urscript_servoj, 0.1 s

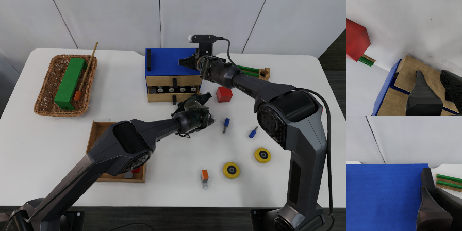R joints 26 126 -92 -65 23 77, 563 -119 147, 77 2 -64, 3 -100 0, 14. L joints -54 151 -114 57 45 57, 441 -85 32, 70 2 -72, -39 85 -35, 36. Camera 0 10 733, 47 -4 -88, -2 -100 3
servoj([0.4492, 2.2026, -1.6103, -1.1417, 0.3933, 1.3487]) # right
rq_move(219) # right
servoj([-0.9474, 2.6268, -1.9888, 0.9910, 0.7927, 0.9865]) # left
rq_move(163) # left

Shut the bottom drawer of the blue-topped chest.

rq_move(255) # right
servoj([-0.8912, 2.6901, -2.1405, 0.9304, 0.7860, 1.1249]) # left
rq_move(165) # left
